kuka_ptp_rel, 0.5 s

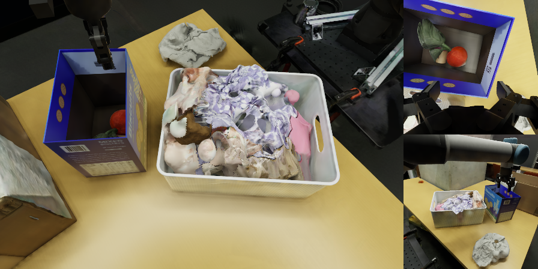R joints -210 -45 47 -98 -93 -5, 771 -300 278, 5 -10 -99, -42 -90 6, 85. Camera 893 143 686, -30 -34 -89, -74 67 -1

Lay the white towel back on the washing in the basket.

PTP_REL {A1 -2.67, A2 -5.82, A3 7.90, A4 3.04, A5 -6.00, A6 13.48}
